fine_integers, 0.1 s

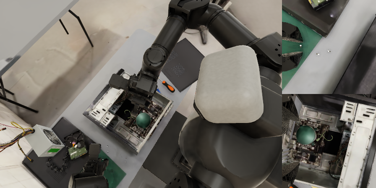R 314 29 254, 8 2 -100, 24 -97 0, 92. L 336 363 19, 13 -21 -97, -87 -50 0, 21. Camera 179 203 985, 20 -29 -93, -82 -57 0
31385,2890,25362,-31042,-3831,-1361,9190,33611,36252,1866,25980,-15028,3273,2146

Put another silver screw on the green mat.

31385,2889,25358,-31040,-3829,-1365,9240,33767,35523,3245,26003,-15044,3287,2156
